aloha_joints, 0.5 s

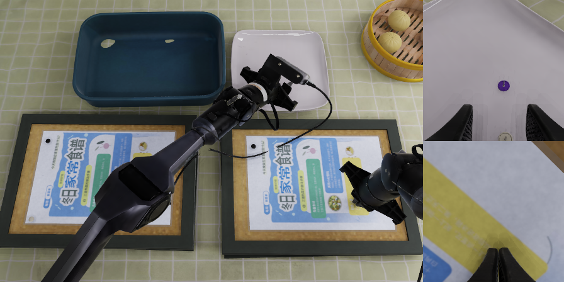R joints -3 87 -42 -1 44 46, 254 -309 42, 9 0 -100, -73 -68 -7, 0. L joints -42 155 -139 3 21 -3, 537 -160 40, 63 -53 -57, -65 -76 -1, 34. Camera 3 -7 866, 41 1 -91, 2 -100 0
[-0.738, 2.706, -2.422, 0.056, 0.373, -0.045, 0.35, -0.052, 1.523, -0.740, -0.016, 0.767, 0.805, 0.00]

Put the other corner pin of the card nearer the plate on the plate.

[-0.782, 2.477, -2.280, 0.038, 0.722, -0.025, 0.36, -0.056, 1.545, -0.738, -0.009, 0.758, 0.807, 0.00]
